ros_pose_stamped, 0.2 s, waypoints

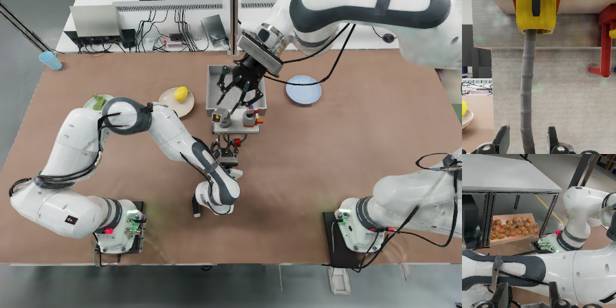R 278 37 453, -63 59 -51, 49 81 33, 40. L 345 58 110, 100 1 2, 1 -100 0, 37. Camera -54 20 937, 35 1 -94, -1 -100 -1
right_pose: {position: {x: 0.2776, y: 0.0373, z: 0.4532}, orientation: {x: -0.155, y: -0.855, z: -0.267, w: 0.418}}
right_gripper: {position: 0.0396}
left_pose: {position: {x: 0.3452, y: 0.0578, z: 0.1095}, orientation: {x: -0.700, y: -0.004, z: -0.714, w: 0.006}}
left_gripper: {position: 0.0365}

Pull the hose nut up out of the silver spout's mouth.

right_pose: {position: {x: 0.2773, y: 0.0372, z: 0.4529}, orientation: {x: -0.155, y: -0.855, z: -0.266, w: 0.417}}
right_gripper: {position: 0.0395}
left_pose: {position: {x: 0.3452, y: 0.0578, z: 0.1095}, orientation: {x: -0.699, y: -0.005, z: -0.715, w: 0.006}}
left_gripper: {position: 0.0002}
